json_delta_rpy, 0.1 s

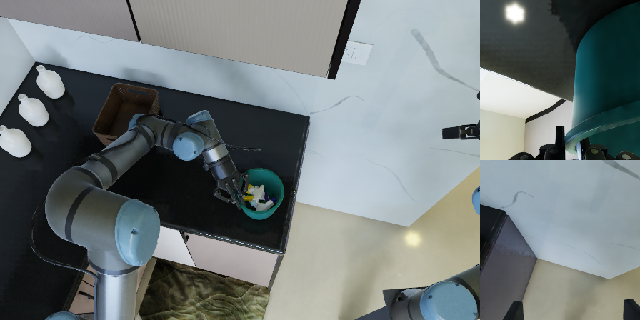R 382 -549 439, 48 -1 -88, -1 -100 0, 88. L 366 13 103, -65 -37 -66, 46 -89 5, 14. Camera -101 50 1274, 47 -3 -88, -7 -100 0

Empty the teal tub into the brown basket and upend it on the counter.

{"left": {"position": {"x": 0.1, "y": -0.2, "z": 6.1}, "rotation": {"roll": 0.0, "pitch": -0.1, "yaw": 0.0}, "grip": 0.01}}
